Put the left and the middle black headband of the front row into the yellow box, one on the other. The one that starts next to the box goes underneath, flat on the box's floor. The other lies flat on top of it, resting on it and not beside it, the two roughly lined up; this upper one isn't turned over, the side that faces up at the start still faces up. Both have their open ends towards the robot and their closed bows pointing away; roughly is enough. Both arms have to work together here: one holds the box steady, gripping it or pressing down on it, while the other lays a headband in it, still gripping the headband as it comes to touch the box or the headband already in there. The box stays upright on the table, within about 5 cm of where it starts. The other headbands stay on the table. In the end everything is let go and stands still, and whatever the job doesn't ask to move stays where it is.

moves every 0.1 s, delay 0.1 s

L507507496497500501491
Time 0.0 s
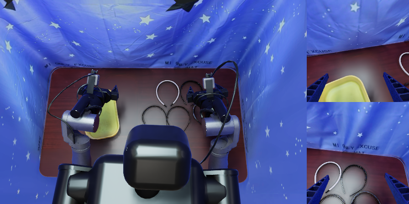C571 R554776367490557581599497514104e561772261 L446779370517559579598497482103e430773264

L515514492493501502491
L528521488489502502479e493498511
L533527485486501503483e491497516
L539535480483503505469
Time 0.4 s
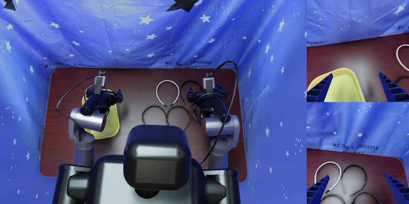C571 R554776367490557581599497514104e561772261 L453786366515569571598497482084e431773267

L545538477481503505476
L548540476480503504466e515496527
L548540477479503504476e513493530
L540541479480503506470
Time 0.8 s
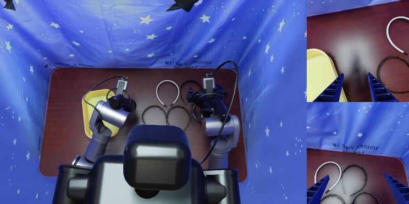C571 R554776367490557581599497514104e561772261 L471803356511587548598498480042e436772276

L540541480481503505480
L527539485485502504490e511493519
L517535490490501503500e500493516
L506526495494501503500
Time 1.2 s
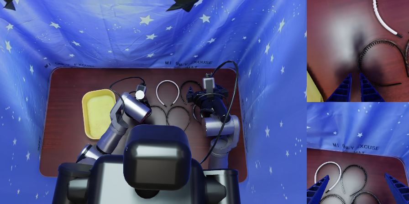C571 R554776367490557581599497514104e561772261 L485819348507597525597499478017e444769285

L506518496495501501500
L504508498
L501502499e494497506
Le493498505
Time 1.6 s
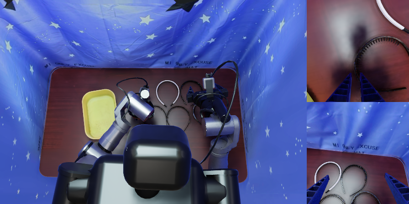C571 R554776367490557581599497514104e561772261 L487825346505598520597499477017e444768287

L499500502
hold
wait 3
L500502500
L500504500
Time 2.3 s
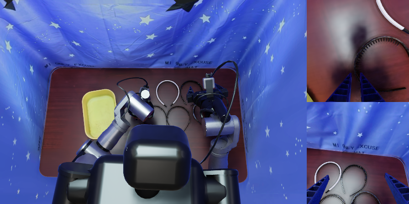C571 R554776367490557581599497514104e561772261 L487825347505598520597500477017e442767288

L499506500
L499505499e485495509
L499505499e482494512
L496505502
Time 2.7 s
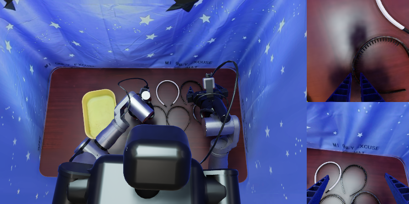C571 R554776367490557581599497514104e561772261 L487827347506598520597499477017e440767290

L499506500
L498505500
L498505499e486493510
L498506499e484491513
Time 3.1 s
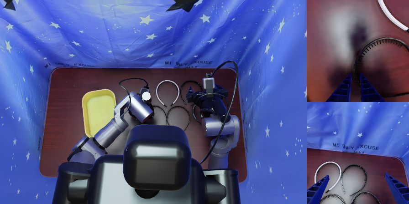C571 R554776367490557581599497514104e561772261 L487829347506598520597499477017e438766291

L496506502
L499504500
L498503500
L499503500e492494508
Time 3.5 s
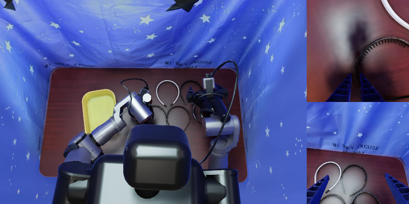C571 R554776367490557581599497514104e561772261 L487831347505598520597499477017e434764295

L498504500e490493509
L497503501
L500500500
hold
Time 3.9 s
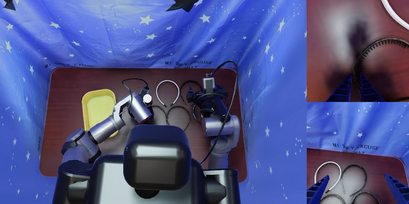C571 R554776367490557581599497514104e561772261 L487831347505598520597499477017e433762297

hold
hold
L500500499500500500491
L500499499500500500491
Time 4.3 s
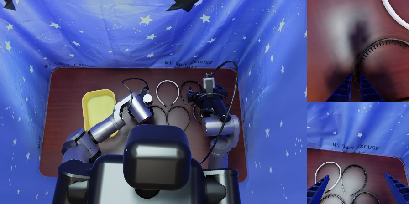C571 R554776367490557581599497514104e561772261 L487831347505598520597500477015e433762297

L500499500500500500487
L500499500500500500492
Le494495506
Le494495506
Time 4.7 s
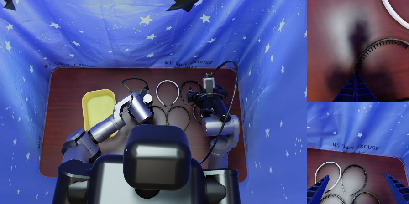C571 R554776367490557581599497514104e561772261 L487831347505598520597500477003e433762297

L498499502
hold
hold
R493502498500498500500 L500495501
R486504495500496500500 L500491501
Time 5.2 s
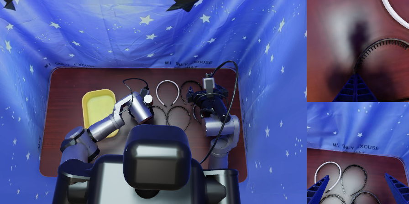C571 R553776367490557581599497515104e562772260 L487831347505598520597500477002e432761299

R475508490500492501493e517498486 L499484501
R467511488501489501493e524496483 L499479501
R458516483500486500490 L492474503501502499498e484488511
R449518480500483501493 L485472504501504499498e477484512
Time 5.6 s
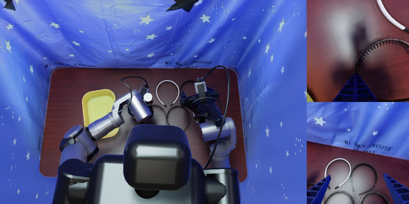C571 R542780363479556580596498527097e567771255 L486824347505598519597499476002e430759300

R445519478501482502489e514496485 L473472507501508501498
R444521477500482501491e518495491 L469473507501511500498
R443522476499481501489 L460479509501511500498
R442520477500481501493 L458486507500512500498
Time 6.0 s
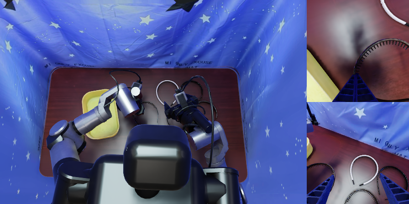C571 R519787355457555572586499551084e570770250 L475813349508598519593500464002e417752303

R444521478500482501500 L455493507500513500498e459477494
R443521477500482502500 L455497508501513500498e460476491
R443520478501482501500e503500516 L453500508501513501498
R443520478500481501500e502500522 L454501507500513500498
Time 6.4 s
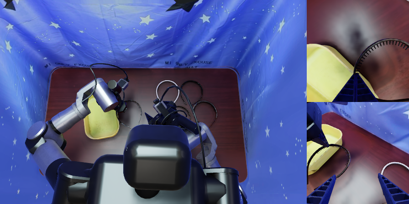C571 R495795346439553559569500572079e570770252 L457810353512598518583500445002e402744300

R443520477500481501500 L454502507500511500498
R444520478501482501500 L455502507500510500498
R446521478501483501500 L461501506500510500498
R451523480500485501500e489499527 L465501506500508500498
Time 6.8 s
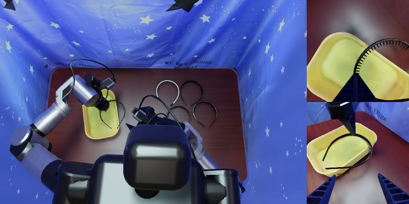C571 R470803337424551540547500588079e567771261 L439811356515598515571500430002e392737295

R461521483500489501500e490498524 L472501505500506500498
R469519486500492500500 L476501504500505501498
R478514489500495500500 L483501502500504500498
R486509493500496500500 L488501502500502500498
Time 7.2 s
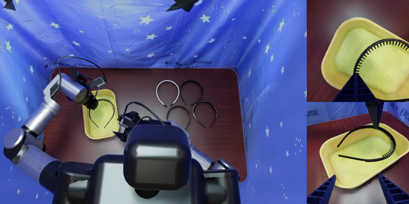C571 R455811331418550529533500594079e563771269 L428811358517598513563500423002e389734293

R494505497e501498509 L493500501
R498501500e503498507 L497500500
L499499500e501504498
L499500500
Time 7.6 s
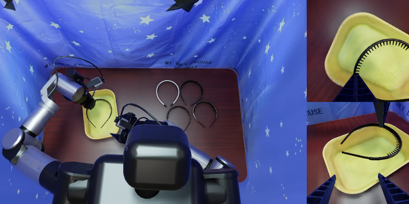C571 R452812330417550526531500595079e562770271 L426811358516598513563500422002e388734293

hold
hold
hold
R497502500 L501505499
R495504499500501500500 L502509498501499501498
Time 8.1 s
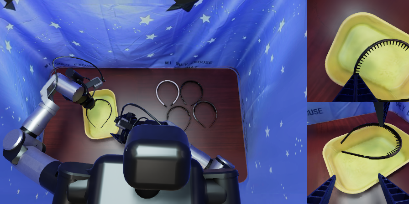C571 R452813330418550526531500595079e562770271 L426811358517598513563500422002e389735293

R494505499 L502516498
R494507498 L503520497501500501498
R497507499e502498507 L501522497
R499505499e505497509 L500521498
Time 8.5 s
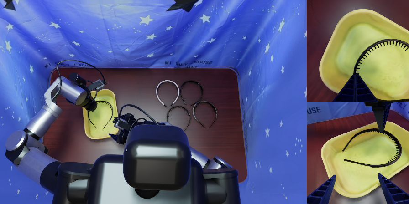C571 R450815329418550527532501595079e560771271 L427818358515598515563502423002e390738292

R501505500 L499521499
R500506500 L499522499
R501506499 L500518499
R501506498 L500513499
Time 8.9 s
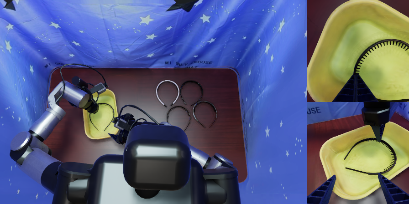C571 R450816330417549528532500595079e561770274 L427826358515598515563502423002e392741291

R501505498e503498505 L500506500
R502505498e503498505 L499502499
R502505498
R502505498
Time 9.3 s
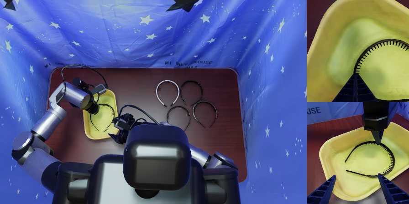C571 R449816330417549528532501595079e562769275 L427829358515598515563502423003e393742291

R502505498
R503505498
R502505498
R502505498
R503505498
R502505498
R502505498 L500502499
R502505498 L500504498
R502505498 L500505498
R502505498 L500504499
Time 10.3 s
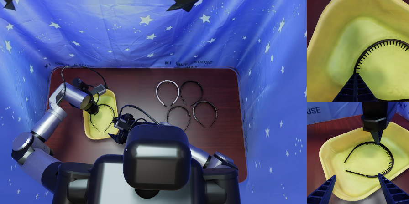C571 R449816330417549528532500595079e562769275 L427829357515598515563502423003e393743291

R503505498 L501504500
R503505498 L501504500
R502505498 L501504499
R502505498 L501504499
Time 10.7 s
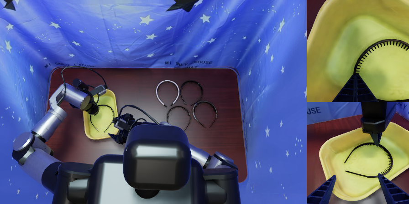C571 R449816330417549528532500595079e562769275 L426831357515598515564502423003e393743291

R502505498 L500500500
R502505498 L500500500
R502505498
R502505498
R502504498 L500500500500500500514
R502504498 L500499500500500500506
R501503498 L500498500
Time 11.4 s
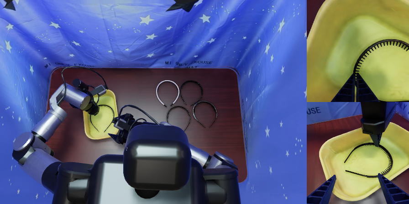C571 R449816330417549528532500595079e562769275 L426831357515598515563502423008e393743291

R501502499 L500497500
R499494499 L501491500
R497487500 L501486500
R501473506500503500500e504497506 L501475501
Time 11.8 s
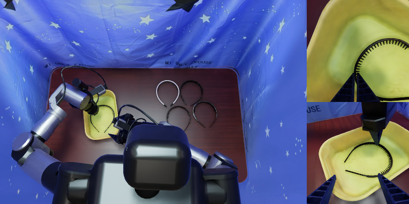C571 R450816330418551527532500595079e562769275 L426829357515598515563502423007e392742291

R506463511501505501500e508496507 L501466502
R528468517501510500500 L506456504
R548477522500516500500 L511450502
R558481523499519500500 L533466502503499498505
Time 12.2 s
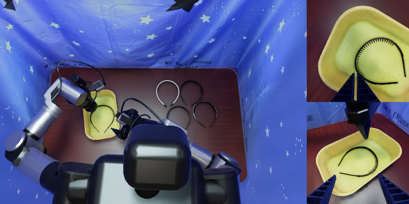C571 R458805335423552537543500590079e566769274 L427814356515598514564502423007e389737292

R559480523499519501500 L552486502505497496505
R559480524500519500500 L563499497504498495500
R560482524500519500500 L562500499504498496500e527526510
R559481524499519500500 L563501498503499496500e531527511
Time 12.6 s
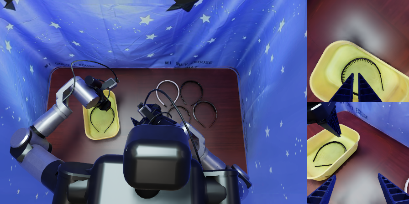C571 R484798344436553556566501575079e574768263 L447809357518596521568503427010e394740295

R561482524499519499500 L563501498503498495500
R560480525500519500500 L561501499504497495505
R561482524500519500500 L562501498504498495505
R561482524500519500500 L561502498503498496500
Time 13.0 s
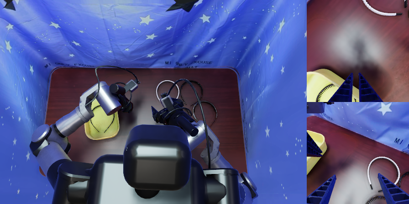C571 R509792354455555570585502553079e579767257 L473809356523593527572502430014e408750299

R561482524500519499500 L561504498503498496500
R561482525500519499500 L558511499503498497500
R561481525500518499500 L557518498503498497500
R559481524500518499500 L552522498502498497500e542514497
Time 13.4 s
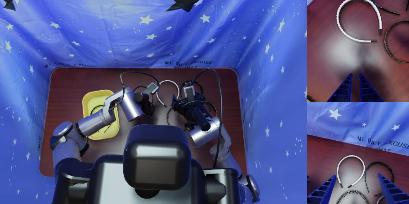C571 R535786363477557579596501528079e581766257 L497813355527591532574501433015e424756302

R557482523500518500500e497500514 L547523498501498498500e539510497
R549485520500515500500e496501514 L537520498501498498500
R540487517500513500500 L531515498
R527491512500509500500 L521511500501499499500
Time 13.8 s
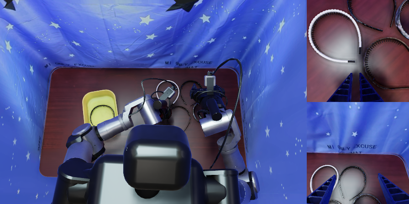C571 R558780371496558582600500504079e581766262 L516821354530589535576500435015e438759301

R518493508501505500500 L516507500
R509496504 L506504500e503494507
R503497502 L503500500e499494508
R500498501 L499499502
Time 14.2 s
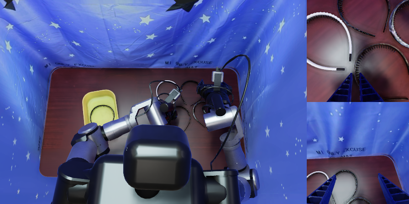C571 R564778374502558582600500497079e582765265 L521824354530588536577500436015e443759302

R500498501
R500498501
R500498501
R499498501
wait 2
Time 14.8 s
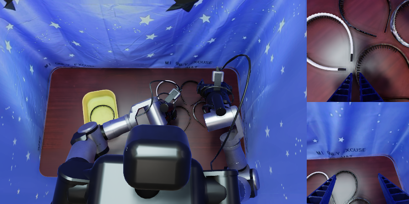C571 R565778374502557582600500497079e582765265 L521824354530588536576500436015e443758302

hold
L501504500
L501509500
L500508500
L500508499
L501508499500499500500e499494507
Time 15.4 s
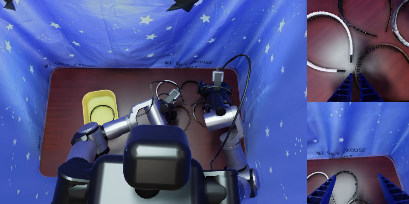C571 R564778374502557582600500497079e582765265 L521826354530588536577500436015e443758302

L500508499e498493508
L497505502
L498505500
L498507500
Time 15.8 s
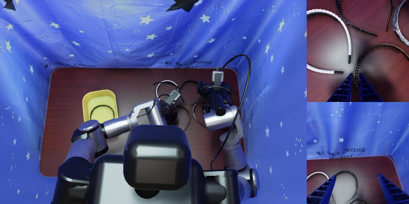C571 R564778374502557582600500497079e582765265 L522828354530588537577500436015e443757304

L498508500
L499505499e499494506
L500502499500500500494e498493508
L498500502500500501494
